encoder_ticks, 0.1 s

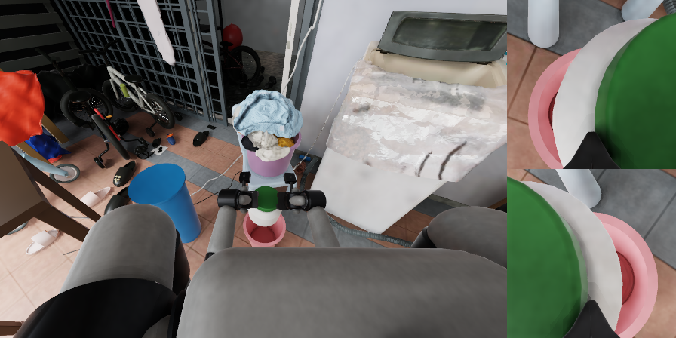R joints 23 2 -13 -120 3 65 1, 475 -64 452, 53 24 -82, 14 -97 -19, 0. L joints 23 3 -12 -121 5 65 0, 476 70 457, 53 -26 -81, -14 -97 21, 0. Torso joints 358. Base. Camera 62 59 1087, 69 0 -73, 1 -100 0
2309,2065,1901,686,2081,2788,2064,0,2308,2085,1916,670,2110,2787,2053,0,358,0,0,2048

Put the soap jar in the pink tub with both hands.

2309,2065,1901,686,2078,2788,2060,0,2308,2085,1916,670,2110,2787,2053,0,344,0,0,2048
